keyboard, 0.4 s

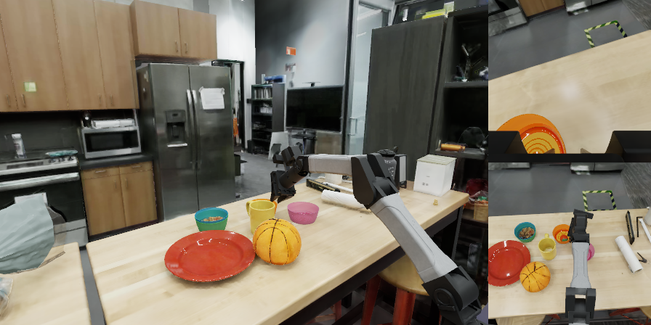R 117 408 1024, -44 63 64, 89 23 39, 31. Camera 458, -1 23 97, 100 2 0

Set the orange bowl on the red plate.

> a3 f8 w6
